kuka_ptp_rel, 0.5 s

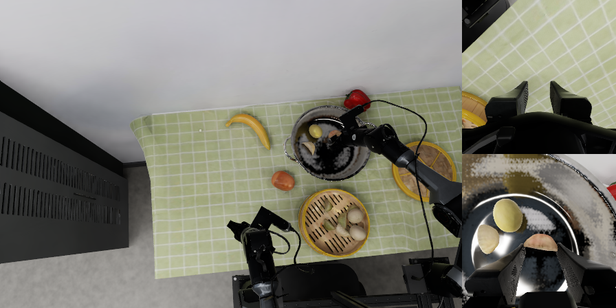R joints 26 132 -102 -3 42 7, 484 -57 33, 33 17 -93, 43 -90 -1, 53. L joints 5 63 -39 -2 65 40, 175 299 131, 9 1 -100, 59 80 6, 29. Camera 179 356 1058, 26 -3 -97, -9 -100 0

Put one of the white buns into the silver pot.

R: PTP_REL {A1 -0.05, A2 -0.09, A3 0.01, A4 0.16, A5 0.04, A6 0.07}
R: GRIP(68.2)
L: GRIP(30.1)
